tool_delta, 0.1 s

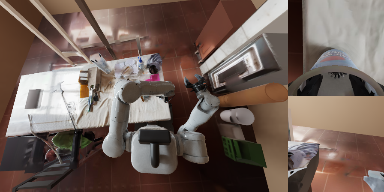R 327 651 303, -22 29 93, 97 -1 23, 79. L 117 819 177, -1 100 0, -99 -1 -14, 34. Camera 870, -9 97 22, 100 9 0

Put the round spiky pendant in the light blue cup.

L500500500500500500511
